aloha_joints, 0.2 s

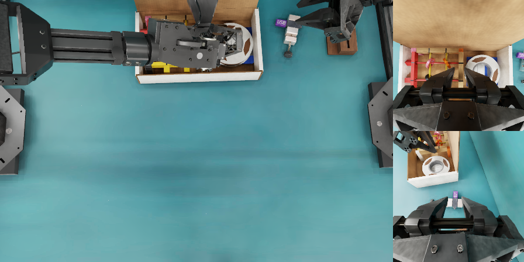R joints -69 -1 57 86 41 -131, 237 -230 73, 13 75 -64, 98 -18 -1, 33. L joints 9 36 -8 38 63 -100, 195 -15 50, 56 0 -83, 2 -100 1, 24. Camera -166 4 766, 21 0 -98, -2 -100 0
[0.159, 0.620, -0.147, 0.666, 1.096, -1.744, 0.38, -1.212, -0.013, 0.987, 1.506, 0.707, -2.290, 0.52]

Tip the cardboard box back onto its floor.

[0.113, 0.549, -0.146, 0.620, 1.146, -1.649, 0.38, -1.212, -0.013, 0.987, 1.506, 0.707, -2.290, 0.51]
